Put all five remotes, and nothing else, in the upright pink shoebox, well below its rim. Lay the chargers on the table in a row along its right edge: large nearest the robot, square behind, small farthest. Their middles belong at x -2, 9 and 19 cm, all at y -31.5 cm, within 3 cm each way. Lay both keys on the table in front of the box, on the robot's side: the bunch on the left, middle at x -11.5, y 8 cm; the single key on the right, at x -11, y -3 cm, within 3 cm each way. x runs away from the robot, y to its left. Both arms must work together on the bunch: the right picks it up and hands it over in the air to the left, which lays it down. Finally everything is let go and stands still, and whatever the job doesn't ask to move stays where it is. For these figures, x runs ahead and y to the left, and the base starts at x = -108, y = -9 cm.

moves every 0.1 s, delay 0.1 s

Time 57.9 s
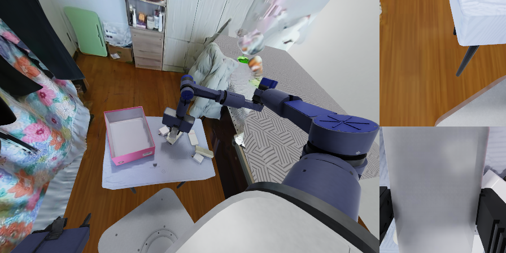C553 R519656343498600499404499527039e607584357 L439659245494577563599499511082e427634119 E460562

R499498500
hold
hold
hold
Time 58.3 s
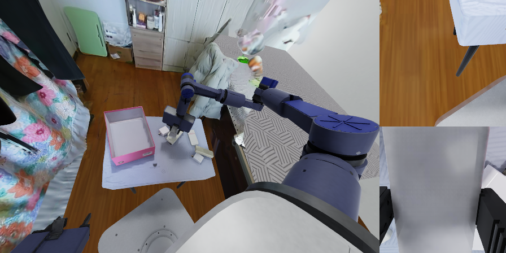C553 R519655343498600499404499530039e606584357 L439659245494577563599499511082e427634119 E460562

R496500503500501500490e495501500
R484500509501505501490e486504500
R468501517501510501490e473506500
R453500521501514502490e460508499
R443499522502518503490e451509497
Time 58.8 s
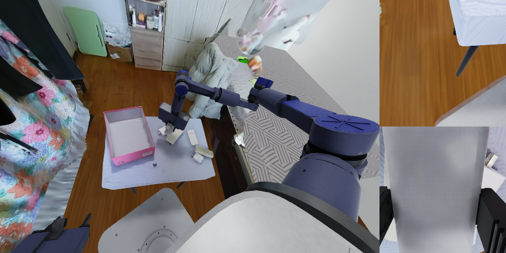C553 R510655348497600500408498540039e598586357 L439659245494577563599499511082e427634119 E460562

R437498521501520503490e444508494
R433497517500521502490e438506490
R434497511499522501490e435503485
R437498502498521500490e435499482
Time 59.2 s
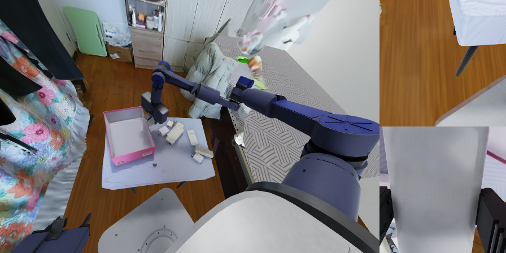C553 R484655357495600502425494566039e575588354 L439659245494577563599499511082e427634119 E460562

R443499495498520499490e439496479
R450499489498518498490e444494477
R459499485498515498490e452493477
R468500483498512497490e461493479
